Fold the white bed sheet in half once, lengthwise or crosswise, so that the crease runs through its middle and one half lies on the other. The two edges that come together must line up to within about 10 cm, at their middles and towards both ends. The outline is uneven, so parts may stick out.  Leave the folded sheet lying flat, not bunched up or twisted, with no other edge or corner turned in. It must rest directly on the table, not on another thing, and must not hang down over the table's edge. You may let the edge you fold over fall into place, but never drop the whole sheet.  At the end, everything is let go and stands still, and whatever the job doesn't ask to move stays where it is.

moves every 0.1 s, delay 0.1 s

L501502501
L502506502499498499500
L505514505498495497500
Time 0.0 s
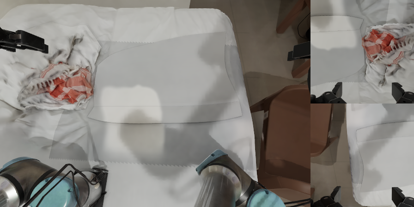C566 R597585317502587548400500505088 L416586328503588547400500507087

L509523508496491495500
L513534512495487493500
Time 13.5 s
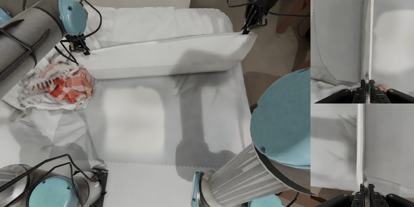C566 R590620379500600500493500600009 L429631366514599502510500400009

R500498511 L500498511
R499497517 L499497517
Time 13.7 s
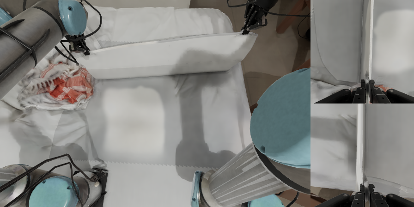C566 R590620379500600500493500600009 L429632366514599502510500400009

R499496521 L499496521
R499496523 L499496522
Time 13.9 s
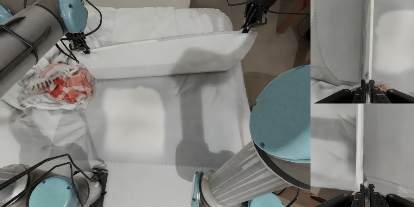C566 R590620381500600500493500600009 L429631368514599502510500400009

R499497523501500500492 L499497523
R499498524 L500498523
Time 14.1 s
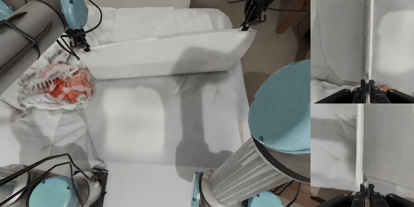C566 R590619384500600500493500600009 L429631370514599502510500400009

R499499524502500500492 L500499524
R500499525 L500499524
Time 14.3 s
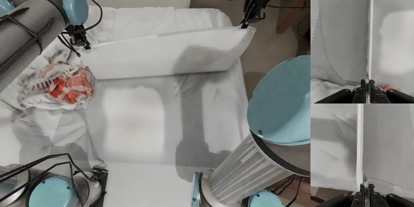C566 R590619387500600501493499600009 L428631373514599502510500400009

R500499525502500500492 L500500524
R500500520 L500500519
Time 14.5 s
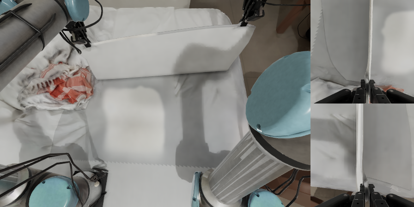C566 R590619390500600501493498600009 L429630376514599502510500400009

R500501520502500500492 L501501518
R500502520 L501501518
